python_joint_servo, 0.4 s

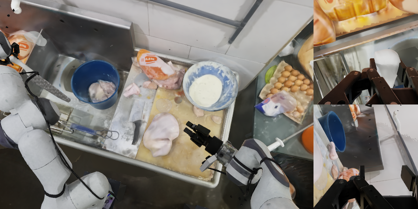R joints 30 -13 -24 -165 112 113 -54, 392 -43 509, 37 92 -11, 25 1 97, 60. L joints 46 53 5 -56 3 114 153, 512 920 414, -4 16 -99, 96 -28 -8, 35. Camera 154 30 1518, 29 8 -95, 27 -96 0
right.servo_j([0.531, -0.236, -0.416, -2.873, 1.952, 1.972, -0.949])
right.gripper.move(0.060)
left.servo_j([0.795, 0.929, 0.090, -0.973, 0.061, 1.990, 2.670])
left.gripper.move(0.035)

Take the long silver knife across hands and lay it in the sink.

right.servo_j([0.547, -0.371, -0.359, -2.933, 1.969, 2.190, -0.676])
left.servo_j([0.792, 0.988, 0.058, -1.034, 0.112, 2.109, 2.618])
left.gripper.move(0.000)
